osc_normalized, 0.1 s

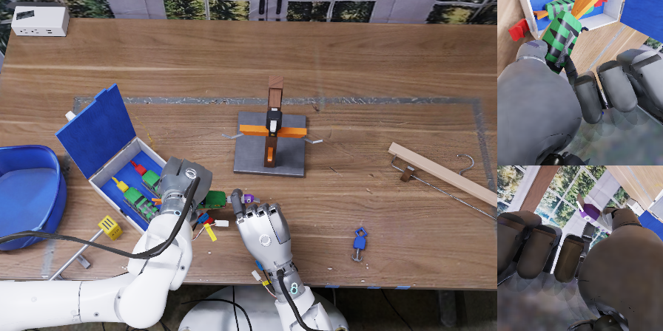R 431 64 165, 86 12 -50, -50 0 -86, 15, tips -68 -149 224, -67 -173 225, -35 -148 128, -15 -150 123, 1 -156 118. L 427 164 178, 9 30 -95, 100 1 9, 27, tips -57 152 220, -57 188 220, -27 155 120, -5 155 118, 13 161 109. Camera 53 51 1195, 40 -1 -92, -1 -100 0

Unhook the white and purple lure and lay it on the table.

[0.001, 0.003, -0.001, -0.002, 0.116, -0.002, 1.00, 0.000, 0.000, 0.000, 0.000, 0.000, 0.000, 0.000, 0.000, 0.000, 0.000, 0.000, 0.000, 0.000, 0.000, 0.000, -0.004, 0.003, -0.001, 0.002, -0.108, 0.002, 1.00, 0.000, 0.000, 0.000, 0.000, 0.000, 0.000, 0.000, 0.000, 0.000, 0.000, 0.000, 0.000, 0.000, 0.000, 0.000]
